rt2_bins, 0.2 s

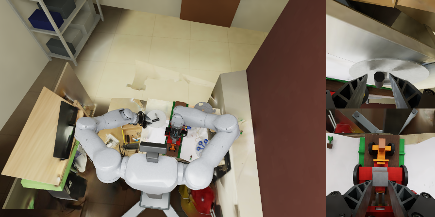R 301 -105 95, -26 4 -96, 9 100 1, 22. L 447 83 23, 24 -65 -72, 91 42 -7, 35. Camera -155 -47 1355, 48 3 -88, 10 -99 2

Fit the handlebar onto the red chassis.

0 128 128 128 128 128 128 255 128 126 126 128 128 128 152
